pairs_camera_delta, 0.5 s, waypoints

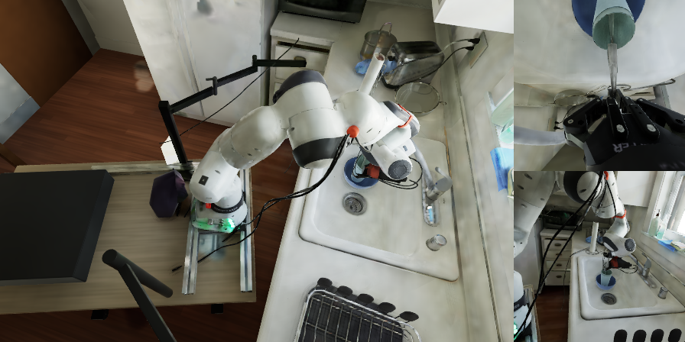R 504 -118 1142, 21 -34 92, -96 -23 14, 12. Camera 981, 0 -54 -84

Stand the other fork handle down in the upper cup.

position x=-3 y=+39 z=+56 rotation rx=-0.2 ry=+0.1 rz=+0.1 grip=-12
